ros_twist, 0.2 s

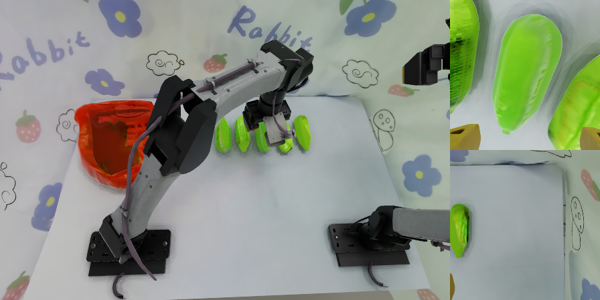R 277 -357 310, 46 -1 -89, -1 -100 1, 94. L 309 -51 90, 6 -5 -100, -27 96 -6, 59. Camera -51 93 640, 45 -4 -89, -4 -100 3

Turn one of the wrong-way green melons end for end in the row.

right_twist: {linear: {x: 0.000, y: 0.000, z: 0.000}, angular: {x: 0.00, y: 0.00, z: 0.00}}
right_gripper: {position: 0.094}
left_twist: {linear: {x: 0.001, y: 0.002, z: 0.000}, angular: {x: 0.01, y: 0.02, z: 0.03}}
left_gripper: {position: 0.058}
